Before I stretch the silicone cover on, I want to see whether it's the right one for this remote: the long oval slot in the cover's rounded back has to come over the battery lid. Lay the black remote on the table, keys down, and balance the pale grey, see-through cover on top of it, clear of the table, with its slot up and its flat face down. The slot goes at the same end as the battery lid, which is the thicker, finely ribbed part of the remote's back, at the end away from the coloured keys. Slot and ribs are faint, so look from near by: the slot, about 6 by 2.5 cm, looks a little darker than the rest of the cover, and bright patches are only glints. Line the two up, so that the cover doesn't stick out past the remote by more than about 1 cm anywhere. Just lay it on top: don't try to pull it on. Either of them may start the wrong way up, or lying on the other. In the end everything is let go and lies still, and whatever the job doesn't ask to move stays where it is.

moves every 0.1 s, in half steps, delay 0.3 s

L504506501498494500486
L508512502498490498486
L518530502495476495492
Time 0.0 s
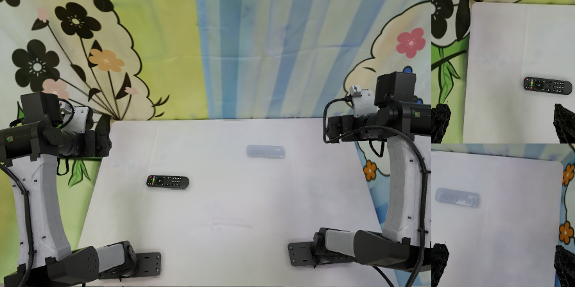C559 R589647348500587550600498505094 L413648339499588548600500502094

L528542504493464492500
L531544507496452491500
L527542506498442491500
L523540507500436492500
L523540507499434494500
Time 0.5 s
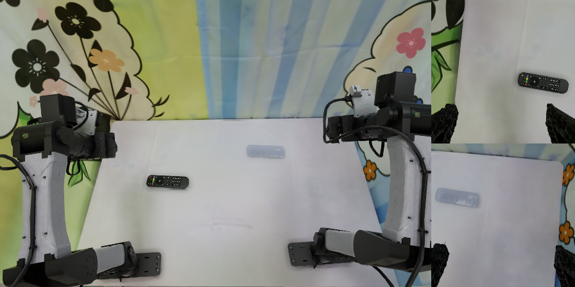C559 R589647348500587550600498505094 L418655339499591541599497510081

L523542509499434494500
L524546511497434493500
L524554511493434492500
L524558511493434492500
L527558510493434492500
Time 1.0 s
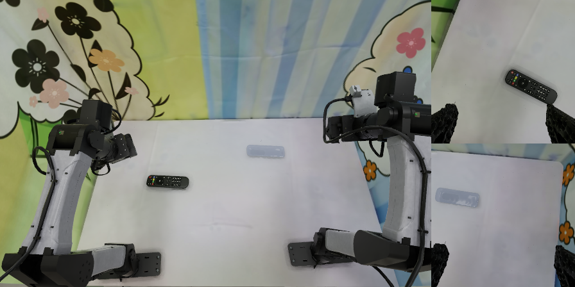C559 R589647348500587550600498505094 L426665339492594534591493540081

L527556508493434492500
L529556508493434492500
L529558506491436492500
L530560504491436494500
L530562502489438494500
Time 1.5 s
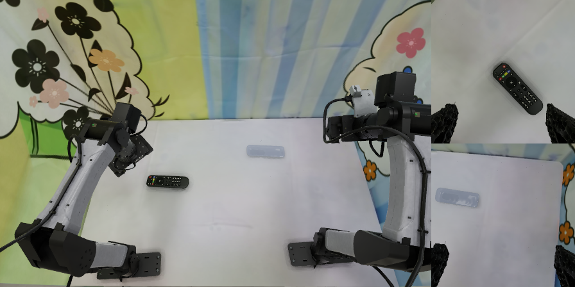C559 R589647348500587550600498505094 L434677341488597523571492570081

L533562501489438492500
L535562499489438492500
L537560498488442489500
L538556494488448489500
L530548492488456489500
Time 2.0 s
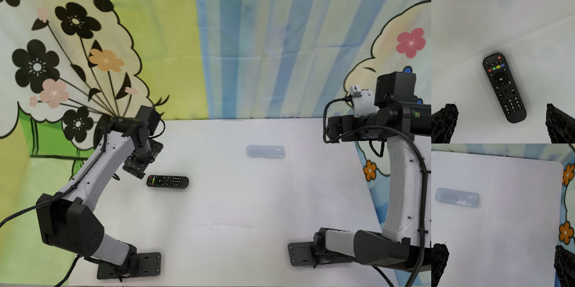C559 R589647348500587550600498505094 L440688343486598513542494590081

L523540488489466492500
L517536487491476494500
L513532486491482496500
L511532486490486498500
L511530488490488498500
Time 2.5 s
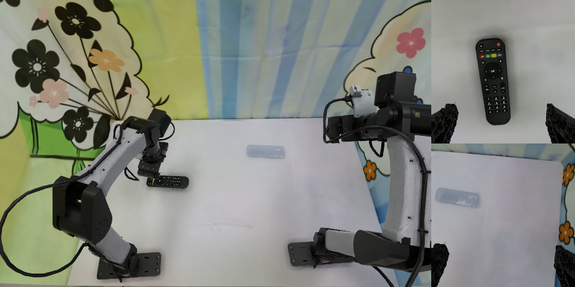C559 R589647348500587550600498505094 L446697344489599507516495599081

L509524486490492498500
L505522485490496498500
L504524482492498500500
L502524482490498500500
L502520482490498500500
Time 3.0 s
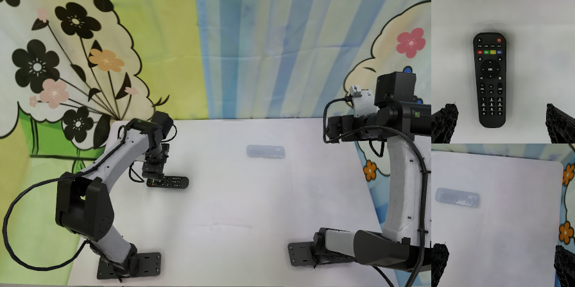C559 R589647348500587550600498505094 L447701345491599506509495599081

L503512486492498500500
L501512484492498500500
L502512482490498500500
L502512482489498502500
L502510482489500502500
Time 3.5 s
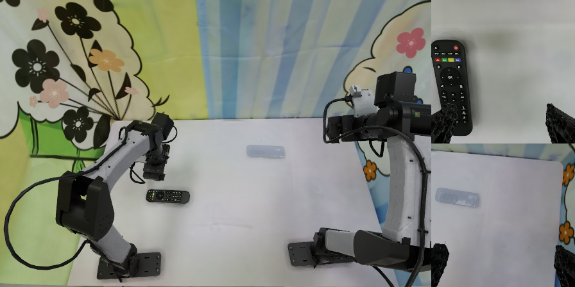C559 R589647348500587550600498505094 L447702345491599506509495599081

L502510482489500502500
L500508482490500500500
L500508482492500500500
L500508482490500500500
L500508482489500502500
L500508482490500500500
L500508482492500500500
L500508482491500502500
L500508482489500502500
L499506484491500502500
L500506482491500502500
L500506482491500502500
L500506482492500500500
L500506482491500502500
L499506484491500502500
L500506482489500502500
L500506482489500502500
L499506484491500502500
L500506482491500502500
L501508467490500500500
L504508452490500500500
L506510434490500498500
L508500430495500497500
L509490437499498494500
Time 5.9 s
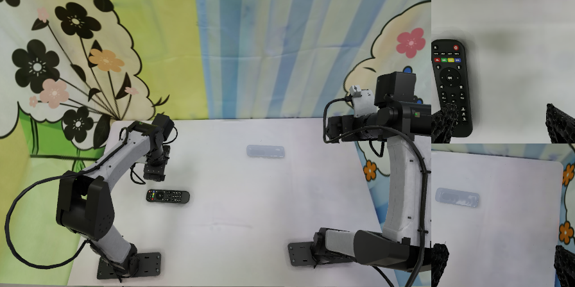C559 R589647348500587550600498505094 L447704343491599505508496600081

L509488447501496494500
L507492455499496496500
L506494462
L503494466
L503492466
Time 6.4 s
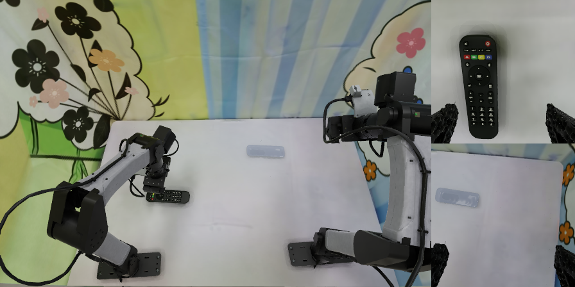C559 R589647348500587550600498505094 L448706333492600503509498600081

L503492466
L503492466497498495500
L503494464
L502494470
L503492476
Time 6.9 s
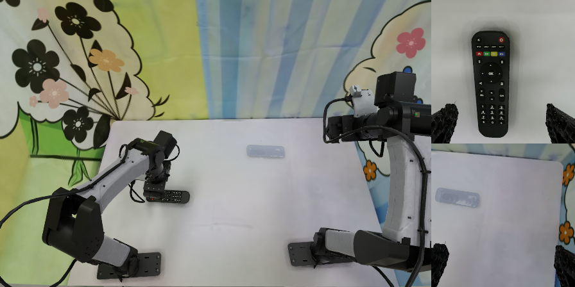C559 R589647348500587550600498505094 L449706329492600503509498600081

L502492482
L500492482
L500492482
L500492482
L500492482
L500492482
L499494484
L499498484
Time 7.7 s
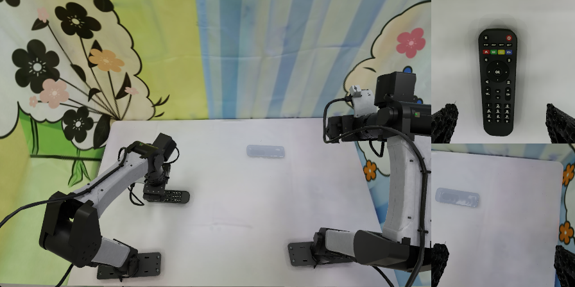C559 R589647348500587550600498505094 L449706328493600503508498600081

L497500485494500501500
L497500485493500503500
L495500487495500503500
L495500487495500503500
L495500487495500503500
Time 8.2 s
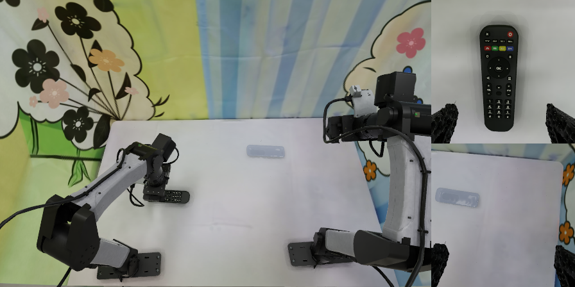C559 R589647348500587550600498505094 L450706327495600504508497600081

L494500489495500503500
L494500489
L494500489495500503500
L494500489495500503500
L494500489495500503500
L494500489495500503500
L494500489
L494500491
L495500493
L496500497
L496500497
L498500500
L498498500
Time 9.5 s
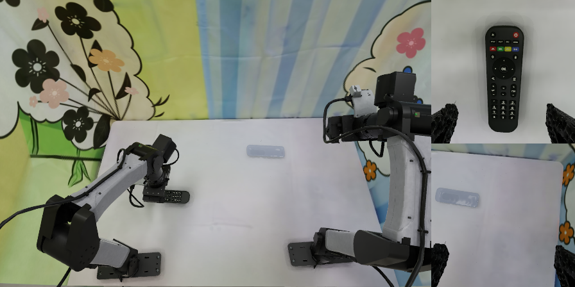C559 R589647348500587550600498505094 L450706326494600502508499600081

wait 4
L498508502
L498518502
L495542503
L496558509
L500554518507500497500
L505550526507502497500
L506548530507502497500
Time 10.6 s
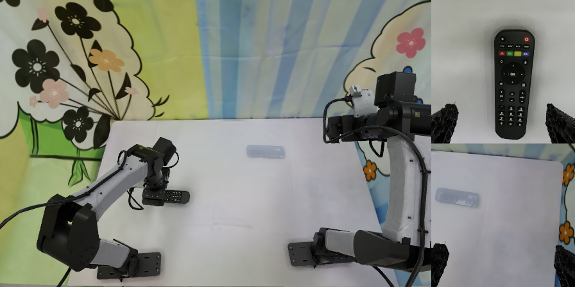C559 R589647348500587550600498505094 L448709323493600499508502600081

L503548525
L501544523
L501536523
L501534523
L500534520
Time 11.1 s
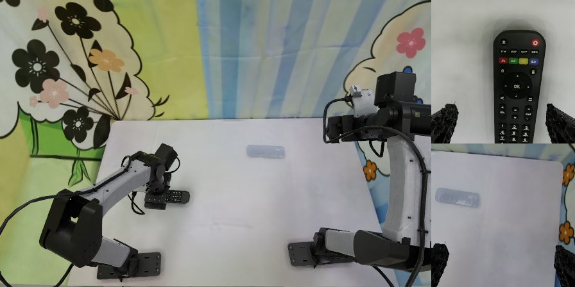C559 R589647348500587550600498505094 L449716323493600499508501600081

L498534518
L498532518
L498530518
L498524518
L497520516
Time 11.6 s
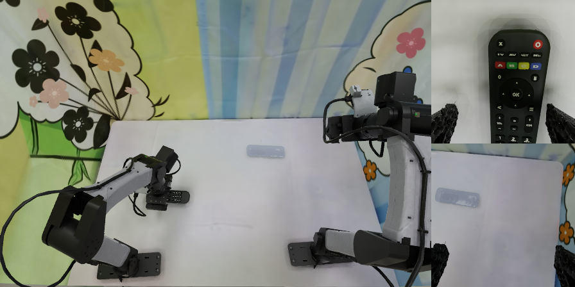C559 R589647348500587550600498505094 L449720323494600500508500600081

L497518516
L497518514
L497518514
L497518514
L497518514
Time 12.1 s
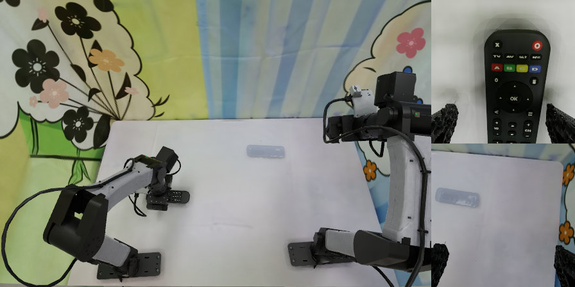C559 R589647348500587550600498505094 L449721324494600501507500600081

L497518514
L497516514
L498514512
L498506508
L499504506
L497504504
L497504504
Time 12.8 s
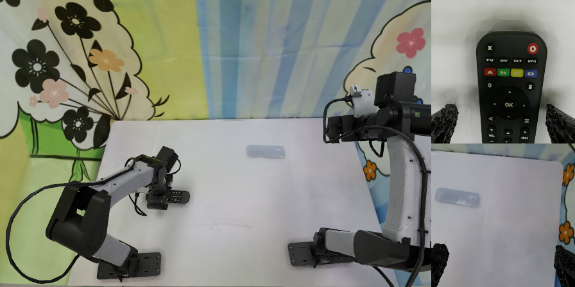C559 R589647348500587550600498505094 L449722325494600501508500600081

L497504504
L497504504
L497504504
L498504502
hold
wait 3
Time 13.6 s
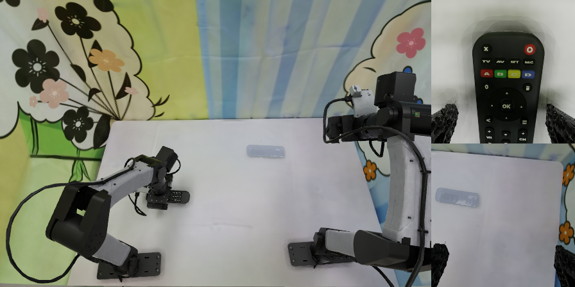C559 R589647348500587550600498505094 L449723325494600501508499600081

R490502498499500506500 L499500504500500502460
R482504498498498510500 L499500506500500502460
R457508493495496523500 L499500506502500502475
R435514490494494538500 L499498506502500500489
R413520486490492549500 L499498506502500500490
R402520482489492555500 L499498506502500500490
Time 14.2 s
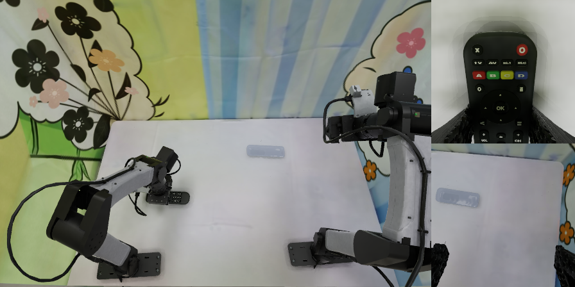C559 R588647348499587550600499505094 L449723325494600501509499600047

R396514478490492557500 L499492506
R394508478492492560500 L499486506
R394502478496492560500 L499462506
R395494484498492561500 L499436506
R395492486499492561500 L503408507504502499490
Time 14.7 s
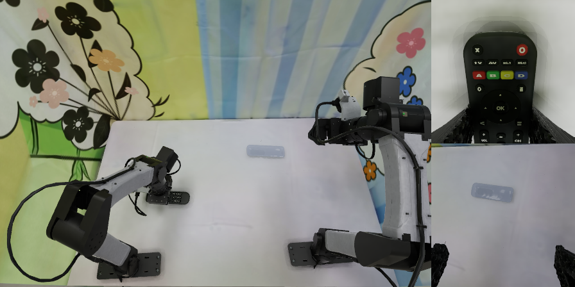C559 R574653347474587542597525508094 L449723325494600501509499600047

R398488489500492559500 L507388506507504497490
R422484494502494547500 L503406496505504497490
R422480494502494547500 L511420494510510492490
R417482495502494551500 L522432492517516487490
R404486488500492557500 L536430501527522479490
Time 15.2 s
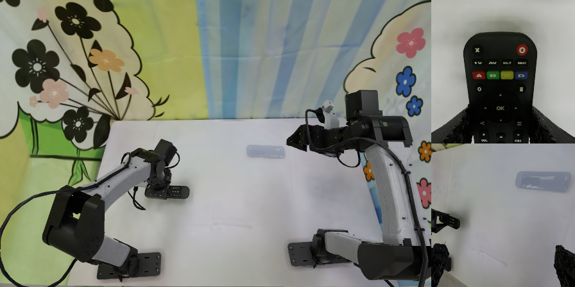C559 R558657343447577535584554509094 L449714329495600504509496600047

R400484487499492561500 L547428508535526470490
R400478491501492564500 L557436512538530467490
R401472494501492564500 L562442515540532465490
R403468496501492564500 L567442522542534464490
R402464498503492564500 L572438529545534460490
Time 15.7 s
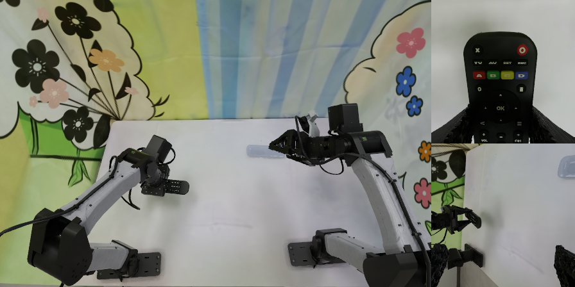C559 R543661340427562530566575507094 L451703329503598517516482597047

R405460496505492566500 L573432532549534459490
R407456497505492566500 L577428534550536457490
R411446498507492565500 L579422535552536458490
R413440498509492565500 L580418537554536456490
R432440502511494555500 L578414537556536457490
